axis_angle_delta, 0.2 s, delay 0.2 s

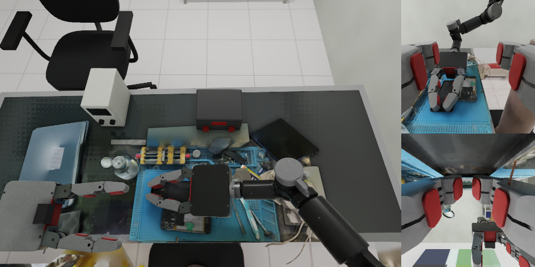R 379 126 22, 3 95 -32, -100 5 3, 23. L 298 146 204, 0 -100 -6, -100 0 -3, 106. Base. Camera 279 -53 732, 39 2 -92, 1 -100 -2

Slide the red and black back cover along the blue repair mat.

right position: 0.1 0.1 1.3; rotation: 0.98 -0.07 0.21 0.4; gripper: 2.3
left position: 0.0 0.0 0.0; rotation: -0.99 -0.10 0.07 0.1; gripper: 10.6
base: 0.0 0.0 0.0
